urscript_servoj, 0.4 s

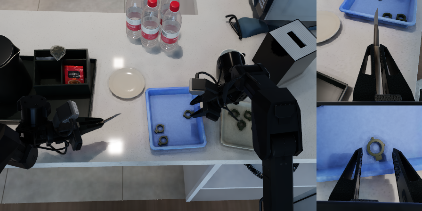R joints 6 141 -115 53 34 -75, 448 -185 43, 5 57 -82, 100 -9 -1, 38. L joints -14 122 -41 -55 -51 23, 380 95 89, 33 -89 -31, -94 -34 0, 8. Camera 11 6 885, 47 -9 -88, -4 -100 8
servoj([0.0980, 2.4610, -2.0033, 0.9183, 0.5870, -1.3128]) # right
rq_move(160) # right
servoj([-0.2530, 2.1343, -0.7197, -0.9551, -0.8958, 0.4072]) # left
rq_move(234) # left

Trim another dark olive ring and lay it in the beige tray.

servoj([0.1068, 2.4571, -1.9673, 0.8721, 0.5877, -1.3063]) # right
rq_move(255) # left
